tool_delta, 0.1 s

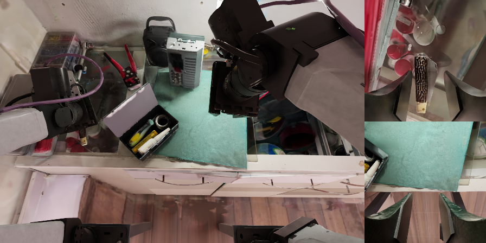R 89 403 215, -3 92 38, 99 7 -9, 40. L -314 545 260, -29 81 52, 93 11 35, 48. Camera 567, -2 90 43, 100 2 0

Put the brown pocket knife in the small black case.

R497547485506501476500 L500500500500500500501
